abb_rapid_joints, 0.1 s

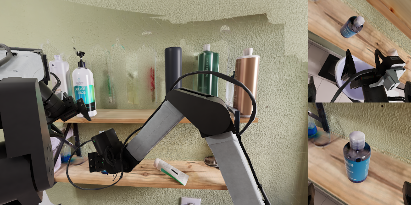R joints 66 113 65 21 39 17, 305 196 135, 85 38 -36, 41 -91 1, 97. L joints 31 58 77 -78 28 -6, 218 269 298, 63 -17 -76, 33 -83 46, 94. Camera -234 5 444, 99 -1 -16, -1 -100 -2
T_ROB_R: MoveAbsJ [66.0,113.0,64.7,21.1,38.5,17.3], vmax, fine, tool0;
T_ROB_R: g_MoveTo 97.2;
T_ROB_L: MoveAbsJ [31.5,57.9,76.9,-78.0,28.3,-6.1], vmax, fine, tool0;
T_ROB_L: g_MoveTo 93.6;

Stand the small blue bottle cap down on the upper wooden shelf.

T_ROB_R: MoveAbsJ [65.4,115.4,67.2,22.0,36.7,16.8], vmax, fine, tool0;
T_ROB_L: g_MoveTo 93.8;
